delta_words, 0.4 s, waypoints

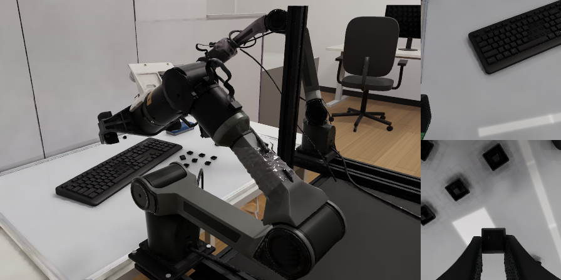R -17 404 1100, 0 100 -1, -42 1 91, 16. L -153 227 631, -56 55 62, 76 5 64, 100. Camera 480, 0 36 93, 100 0 0

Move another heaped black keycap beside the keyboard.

R left 81 down 13 near 96 tipnear 1 ccw 29 close 5 L right 0 tipaway 0
